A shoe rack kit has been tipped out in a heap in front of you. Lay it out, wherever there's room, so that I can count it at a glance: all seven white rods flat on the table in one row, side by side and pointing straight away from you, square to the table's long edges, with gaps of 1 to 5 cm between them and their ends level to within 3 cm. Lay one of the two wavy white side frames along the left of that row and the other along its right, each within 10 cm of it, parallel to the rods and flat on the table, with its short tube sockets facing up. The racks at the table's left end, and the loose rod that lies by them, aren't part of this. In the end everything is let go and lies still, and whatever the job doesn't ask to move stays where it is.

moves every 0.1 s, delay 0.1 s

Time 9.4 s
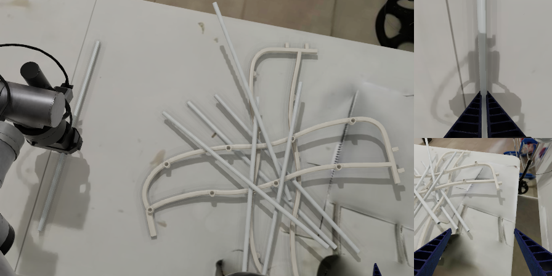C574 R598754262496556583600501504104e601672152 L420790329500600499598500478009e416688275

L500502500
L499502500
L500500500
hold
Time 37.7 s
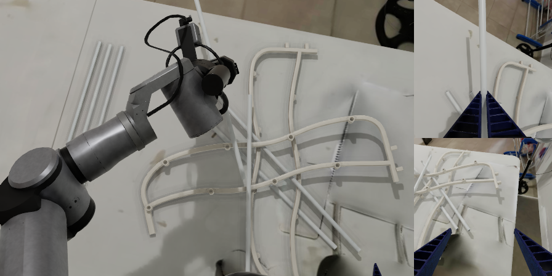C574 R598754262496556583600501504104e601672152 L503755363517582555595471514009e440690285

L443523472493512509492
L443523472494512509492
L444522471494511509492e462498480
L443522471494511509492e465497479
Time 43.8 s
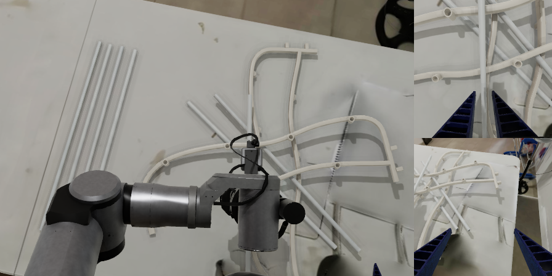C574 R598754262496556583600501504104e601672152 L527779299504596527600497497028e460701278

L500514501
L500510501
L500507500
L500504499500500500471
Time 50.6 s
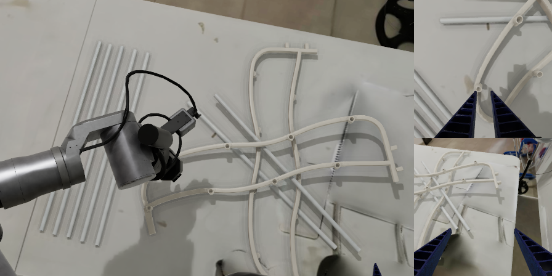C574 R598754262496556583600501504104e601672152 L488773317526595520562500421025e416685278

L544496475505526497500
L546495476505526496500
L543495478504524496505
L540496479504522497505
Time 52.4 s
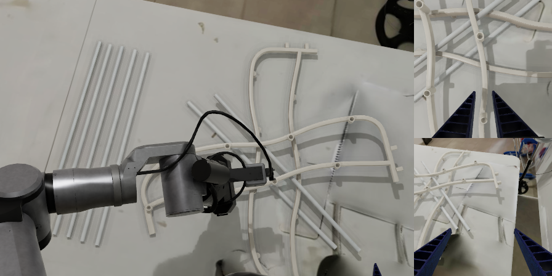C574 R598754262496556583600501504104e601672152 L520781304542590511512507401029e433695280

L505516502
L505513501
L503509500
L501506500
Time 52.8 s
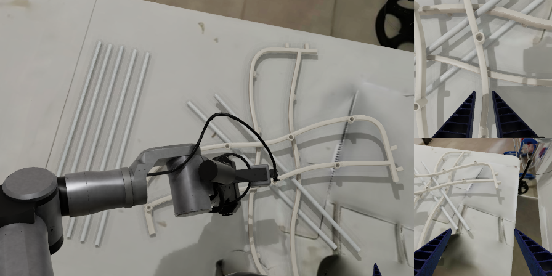C574 R598754262496556583600501504104e601672152 L522786305541590511512507401029e436697279

L500503500500500500471
L500501499500500500471
L500501499500500500483
L500501499500500500491
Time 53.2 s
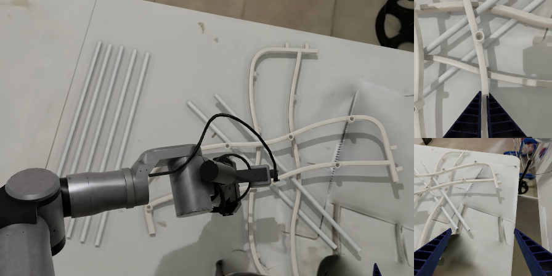C574 R598754262496556583600501504104e601672152 L522786305541590511512507401010e437698279

L500501499500500500491
L500500499500500500491
L500492499
L500483499
L501474501
L502470502
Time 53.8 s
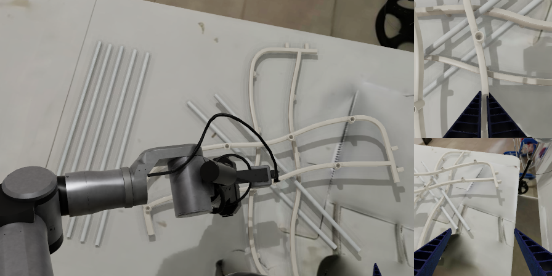C574 R598754262496556583600501504104e601672152 L522781304541591511512507401010e436696280

L502475501
L501481502
L500490501
L500495502
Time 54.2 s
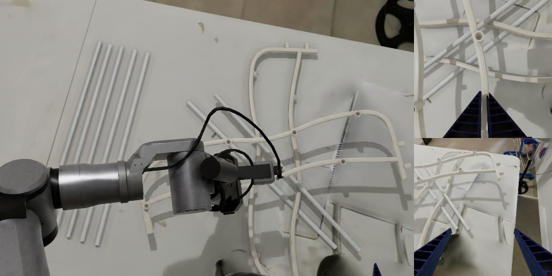C574 R598754262496556583600501504104e601672152 L522774304541590511511507401010e434693282

hold
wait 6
L487501502499497500491
L475501505499494500491
L457503507499489501491
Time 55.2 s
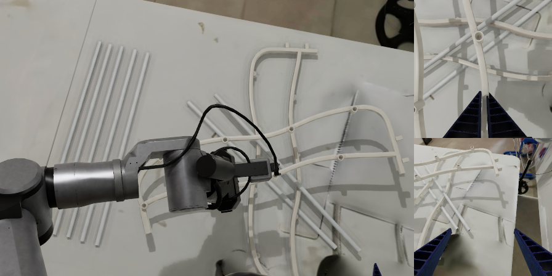C574 R598754262496556583600501504104e601672152 L517774306540591512516506402010e429691281

L448502508499487501491
L438503509498485501491
L436502510498484500491
L434503510498483500491
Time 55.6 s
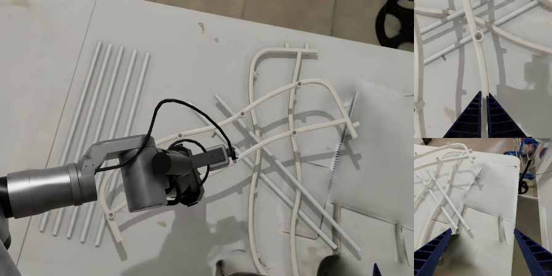C574 R598754262496556583600501504104e601672152 L493774311537591519537505407010e414686274

L434503510498482501491e465485474
L434503509498482501491e469484474
L435503509498482500491
L433503511498483501491
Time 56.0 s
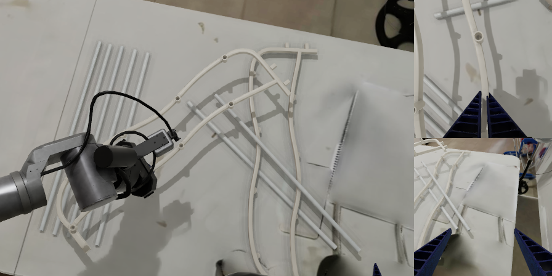C574 R598754262496556583600501504104e601672152 L467775315531592525559502419010e401678265

L432503511498483501491
L432503512499482501491
L431504511499482501491
L432503510498483501491
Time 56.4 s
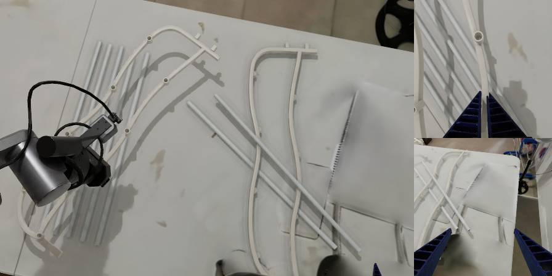C574 R598754262496556583600501504104e601672152 L441775320524592530577501437010e394670259

L432503511499483501491
L438503511499484501491e495497490
L441503509499486502491e496502491
L448503508499487501491
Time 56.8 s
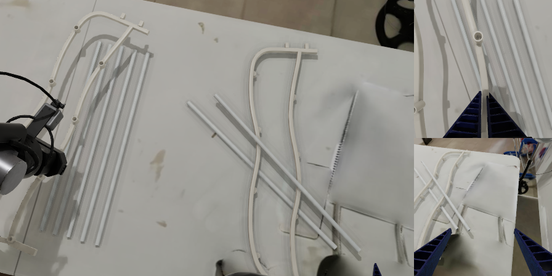C574 R598754262496556583600501504104e601672152 L416776325516593532589500455010e391667256

L452504507499488500491
L461512506499490500491
L467519504499492501491
L482524501499495501491
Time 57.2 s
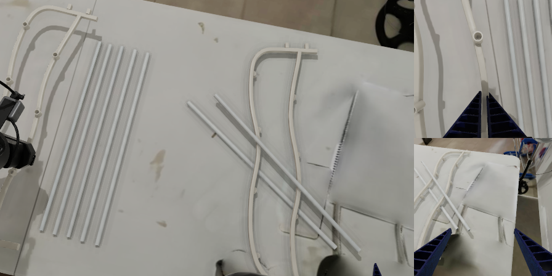C574 R598754262496556583600501504104e601672152 L400780327511594533595500468010e392671256

L489524502
L497522500
L498518499
L499512500
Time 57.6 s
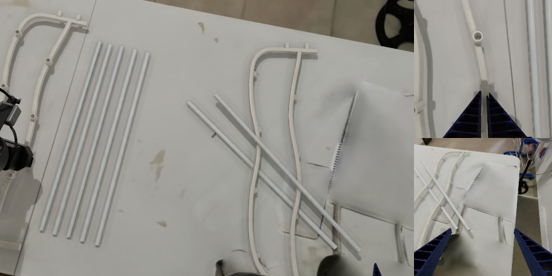C574 R598754262496556583600501504104e601672152 L397788328510594533595501470010e395678257

L500509499
L499505499500500500516
L500503499500500500516
L500502499500500500513
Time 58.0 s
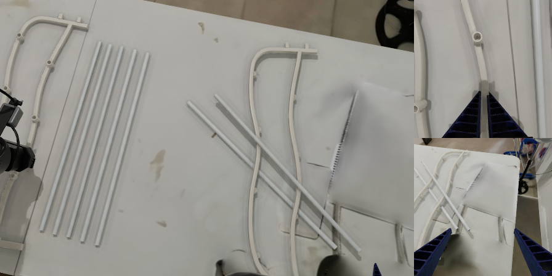C574 R598754262496556583600501504104e601672152 L397790328510594533595501470022e396680257

L500502498
L500502498
L500502498
L500502498
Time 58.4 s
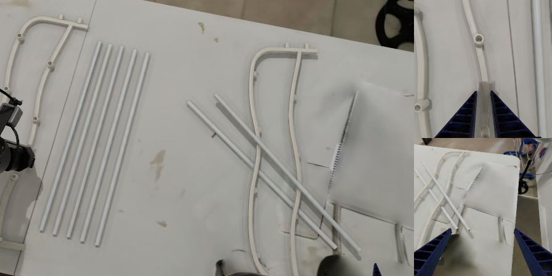C574 R598754262496556583600501504104e601672152 L397790328510594534595501470024e396680257

L500502498
L500502498
L500502498
L500501498
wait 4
L500488500
L500475500
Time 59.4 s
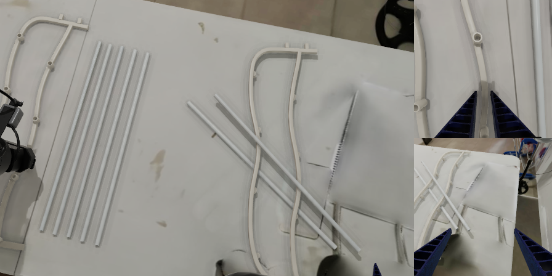C574 R598754262496556583600501504104e601672152 L398789328510594533595500470024e395677257

L515465499499498499500
L531463497498495497500
L553476495498494495500
L564490494497492494500
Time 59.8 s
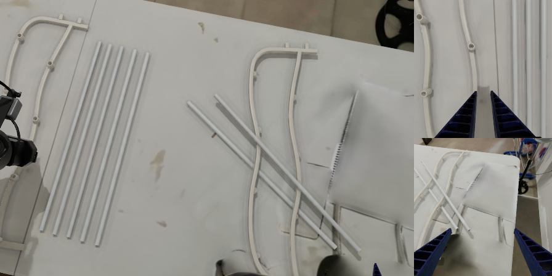C574 R598754262496556583600501504104e601672152 L407776327510594533598497479024e392669257

L572497492496491492500
L571496494497490493500
L571496494497490493500
L571496494497490492500e513529507
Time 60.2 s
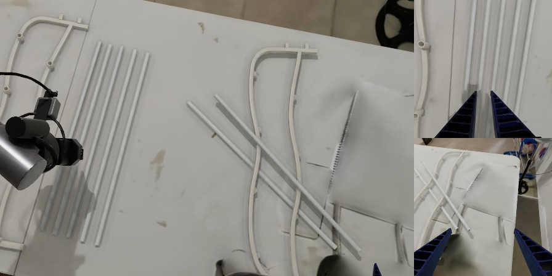C574 R598754262496556583600501504104e601672152 L435775324514595529599487496024e395673260

L570495495497490492500e517533507
L570495495497489492500
L569495495497489493500
L569494495497489493500
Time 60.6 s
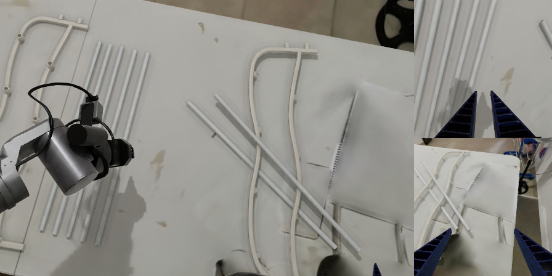C574 R598754262496556583600501504104e601672152 L462774321519594528596477514024e403685264

L569495494497490493500
L569495495497490493500
L569496494496489493500
L567496495496489493500e546530508
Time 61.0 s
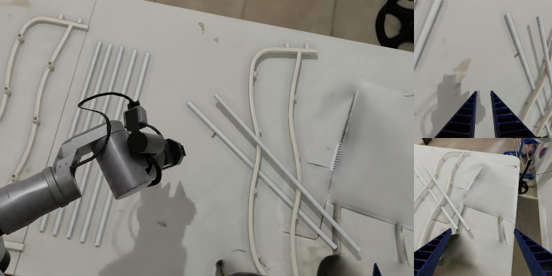C574 R598754262496556583600501504104e601672152 L490772318523594526590469531024e418696269

L567496494497489493505e549527505
L567496495497488493505
L566496494497489494500
L565496494496490494500
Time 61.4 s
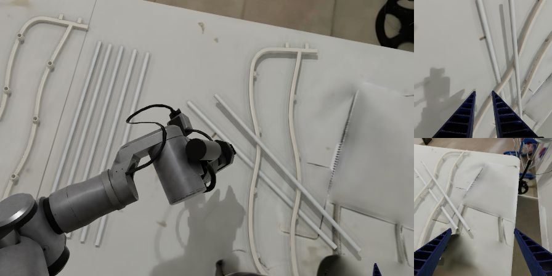C574 R598754262496556583600501504104e601672152 L517771316528592526580462547029e437705271

L558497495497491495500
L550498496498492496500
L536499496498494497500
L527499498498496497500
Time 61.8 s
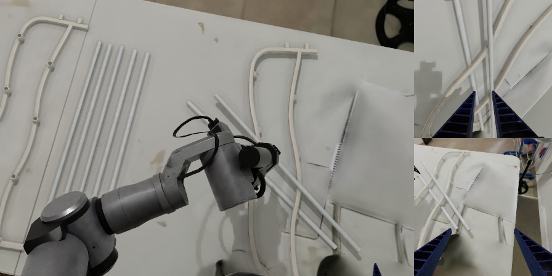C574 R598754262496556583600501504104e601672152 L538770313531591526571459558029e453708272

L513499500
L504499501
hold
hold
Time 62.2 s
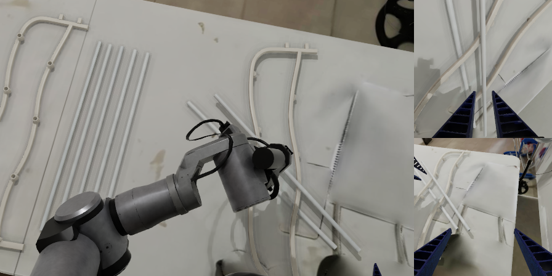C574 R598754262496556583600501504104e601672152 L541770313532591526569459559029e458708271

L503508504
L506517506
L508523506
L508524506
L507521506e511494506
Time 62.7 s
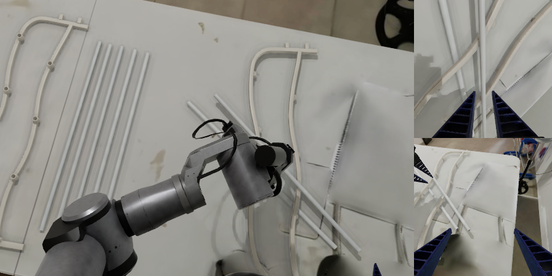C574 R598754262496556583600501504104e601672152 L544778316532591526569459559029e461707271

L506519505e510492508
L504515505
L503513503
L504508501
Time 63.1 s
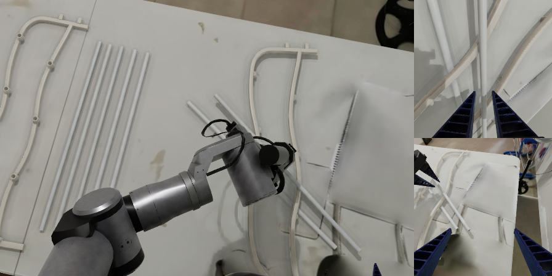C574 R598754262496556583600501504104e601672152 L546784318532591526569459559029e464706273

L502505501
L502502500500500501471e501495506
L502500499500500500471e500495506
L500500501501501500484
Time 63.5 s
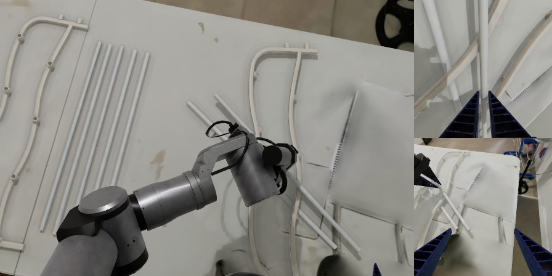C574 R598754262496556583600501504104e601672152 L547785318532591526569459559009e466705273

L499501501500500500492
L500500499500500500492
L500500499500500501492
L500488499
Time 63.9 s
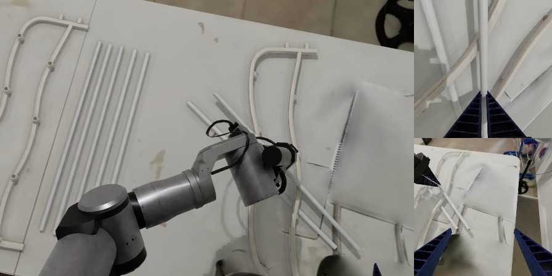C574 R598754262496556583600501504104e601672152 L547785318532591526569459559009e465704274

L500476500
L502473502
L502477501
L501487500
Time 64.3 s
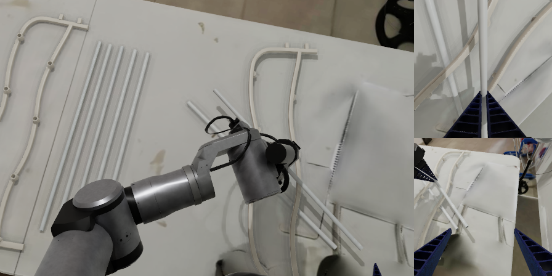C574 R598754262496556583600501504104e601672152 L547777318531592526570460559009e464703276

L501494501e496495505
Le497496504
hold
hold
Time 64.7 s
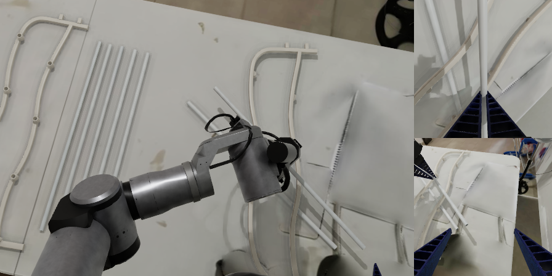C574 R598754262496556583600501504104e601672152 L547776318531591526569459560009e462702278

hold
L488500502499504501492
L475501504498508502492
L456501510498512504492
L447501509496515506492
